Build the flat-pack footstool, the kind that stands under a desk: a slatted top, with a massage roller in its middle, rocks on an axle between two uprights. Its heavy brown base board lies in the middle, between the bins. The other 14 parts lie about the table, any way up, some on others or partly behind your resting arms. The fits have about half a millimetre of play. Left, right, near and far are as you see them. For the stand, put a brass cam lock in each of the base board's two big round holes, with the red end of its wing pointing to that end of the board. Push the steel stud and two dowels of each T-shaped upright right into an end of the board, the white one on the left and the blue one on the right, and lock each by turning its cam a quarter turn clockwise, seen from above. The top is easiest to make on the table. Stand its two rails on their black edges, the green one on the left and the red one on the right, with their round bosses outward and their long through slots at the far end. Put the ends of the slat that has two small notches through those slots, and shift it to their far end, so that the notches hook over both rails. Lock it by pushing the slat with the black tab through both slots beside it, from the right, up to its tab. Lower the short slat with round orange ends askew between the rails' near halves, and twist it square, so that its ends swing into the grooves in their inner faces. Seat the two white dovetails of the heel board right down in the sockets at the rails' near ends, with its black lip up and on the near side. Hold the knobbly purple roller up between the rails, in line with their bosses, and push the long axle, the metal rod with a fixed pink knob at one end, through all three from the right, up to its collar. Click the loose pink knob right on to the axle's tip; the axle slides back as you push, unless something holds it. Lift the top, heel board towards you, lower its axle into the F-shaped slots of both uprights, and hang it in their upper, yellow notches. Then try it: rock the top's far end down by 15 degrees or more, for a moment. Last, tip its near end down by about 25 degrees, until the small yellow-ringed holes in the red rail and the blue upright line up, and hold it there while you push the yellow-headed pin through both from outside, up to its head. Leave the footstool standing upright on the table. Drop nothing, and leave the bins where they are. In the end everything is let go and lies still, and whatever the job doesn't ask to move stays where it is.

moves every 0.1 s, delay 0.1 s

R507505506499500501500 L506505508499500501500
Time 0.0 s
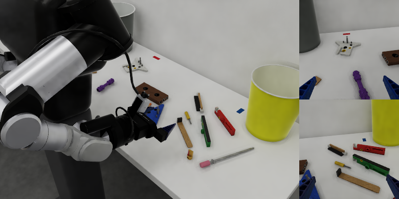C538 R512667440572519566567506426104e428601364 L429665528575522563564503423103e342600454

R514510512497500502500 L512511515497500503500
R529516525495499505500 L525517532495500506500
R539523534492498507500 L535523544493500509500
R546516540492498507500 L543515550493500509500
R546513541492499507500 L544509550492500509500
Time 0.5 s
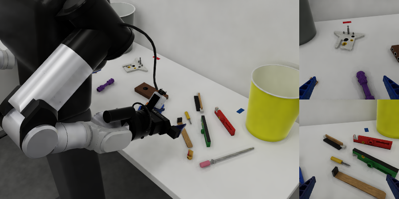C538 R524677451568534565568504426104e436613368 L440675541571538559563503422103e349614461

R548501542492499507500 L546494550492500509500
R548494542491498508500 L547484549491500510500
R547478542491498508500 L546466543491500511500
R544469540490498508500 L543455536491500512500e551519593
R536453533490498508500e596516533 L530440519489500514500e554501599
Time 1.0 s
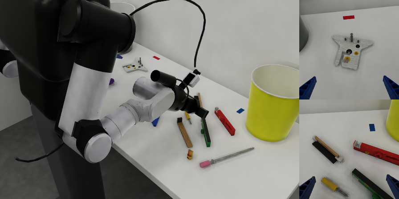C538 R547677471558558557569502428104e462634384 L462671563559564549563501422103e371634490

R528444525488497510500e605500536 L518432504488501516500
R510437510486496511500 L498436483485501518500e535452604
R495436498486497513500 L483439469484500519500e500406618
R480445482485497513500e607429494 L473458472490501517500e484400587
R472453473485497512500e611393461 L470473473492501515500e488420550
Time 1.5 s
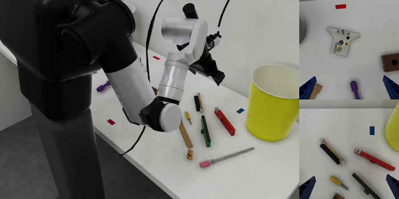C538 R551651476538582543572503431104e507630403 L464644556537589527563497422103e387617538

R468472460481497511500e579398464 L481485484496501509500
R470477460483498509500e548419480 L491492491498501505500
R483486475490499505500e520455491 L495497495e497481507
R491493490496499503500 L499498500e493480506
R496497496
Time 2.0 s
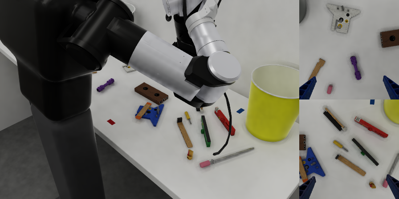C538 R538639463522594525575500434104e536596392 L456638549526595520562500422103e383596551

Re502493499
Re502494499
hold
hold
hold
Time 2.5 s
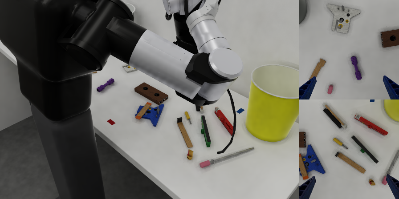C538 R538638462521595524575500434104e537594391 L456638549525595520562500421103e383593551

R502510498497496500460 L504503495495498498460
R505520496495492500460 L508506489489497496460
R511540491492486502460e499493488 L516511479479496493460e491501497
R515556487489480503460e499493488 L522515471472494491460e489505496
R518562482487480503469 L521518472470492493468
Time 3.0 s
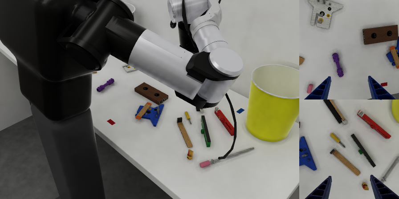C538 R541650461516597520586496449049e536594389 L462641541533594499564477427050e381596550

R516562484488479504486 L522518470469493493484
R516561485489479505500 L523517470469494493500
R517561484489479505500 L523517470468494494500
R515551487492483504500 L523517471468494496500
R512540489494487504500 L523517471467495497500
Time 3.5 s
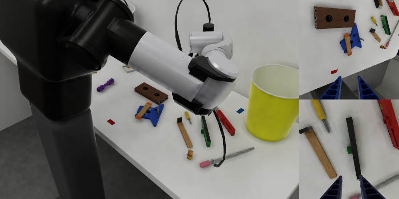C538 R549681454504600505599497489027e534600392 L474649524546575453565435460027e383609543

R509526493496491502500 L519515475473497498500
R506516496497496501500 L515513481479497499500
R503507499 L509508487486499499500
R501502499 L505506492491500500500
L503502496496500500500
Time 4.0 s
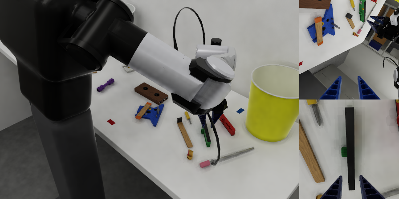C538 R552691451500600500600500501027e533604396 L482655514550550430564423491027e390620536

L501500498
hold
hold
R501509499
R501516499
R499513498
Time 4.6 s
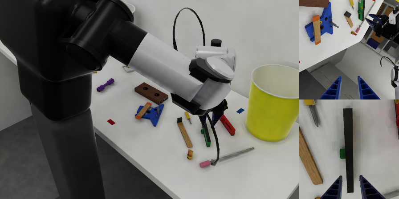C538 R553693451501600500600499501027e533604396 L482655513550548429564423493027e392621536

R500510499
R500511500
R499512499
R500510499
R500508500
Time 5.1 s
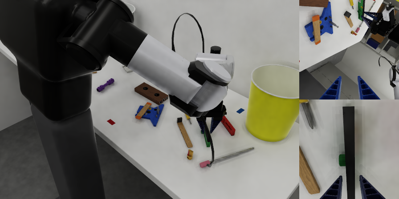C538 R553698451501600500600499501027e532607397 L482655513550548428564423493027e392621536

R500505500
R500505500
R500506499
R499507499
R499505499
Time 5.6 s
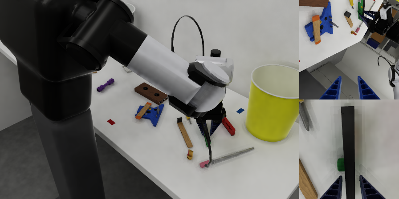C538 R553702451501600500600499501027e531608398 L482655513550548428564423493027e392621536

R499502500500499500474
R500501500500499500474
R500501500500500500488
R500500500500500501489
R500500500500500501489
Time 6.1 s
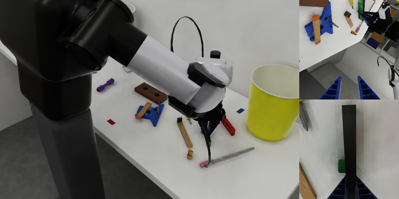C538 R553703451500600500600500502012e531609398 L482655513550548428564423493027e392621536

R500500500500500500489
hold
hold
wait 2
R499490501501500500490
R498480502
